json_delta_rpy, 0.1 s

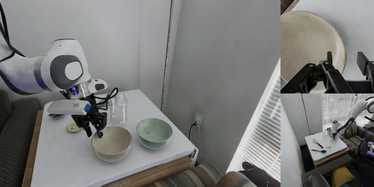R 634 29 75, 4 -22 -98, -25 94 -22, 45. Camera 324 -347 498, 76 46 -46, 54 -84 5

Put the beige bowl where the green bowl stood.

{"arm": {"grip": 0.07}}
